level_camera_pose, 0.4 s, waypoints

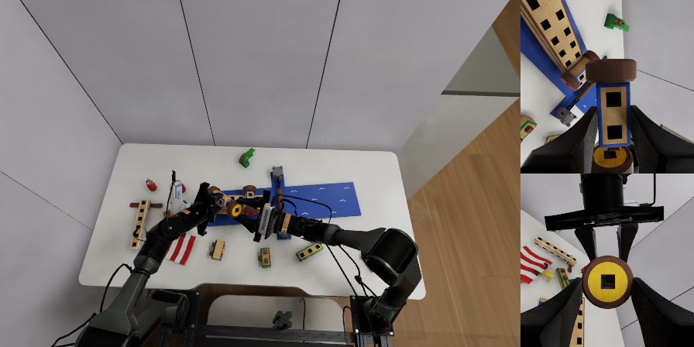R -66 837 339, -95 4 31, 19 -71 68, 51. L -132 844 370, 48 60 64, 13 -77 62, 32. Camera 1089, 0 88 48, 100 0 0
R484709335405504531519429568051 L467711343548560564513423562032

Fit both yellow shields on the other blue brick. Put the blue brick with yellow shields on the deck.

R483709334405503530519430568038 L467712342547561564511424564017
